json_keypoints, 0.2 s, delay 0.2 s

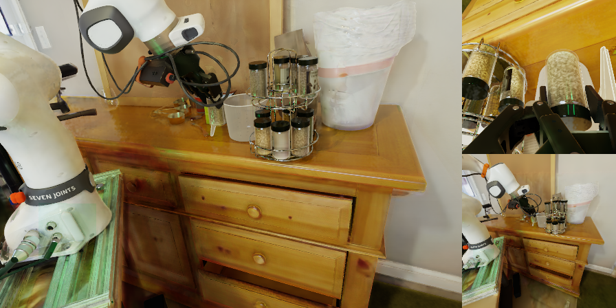R 376 75 147, 47 17 -87, -38 92 -3, 43. Camera 215 -593 341, 25 86 -45, 94 -33 -10
{"arm": {"points": [319.4, 55.0, 250.4, 388.3, 45.7, 147.6, 364.0, 104.2, 145.5]}}

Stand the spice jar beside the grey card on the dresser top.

{"arm": {"points": [347.8, 53.9, 197.0, 408.7, 59.4, 93.1, 400.6, 81.5, 92.2]}}
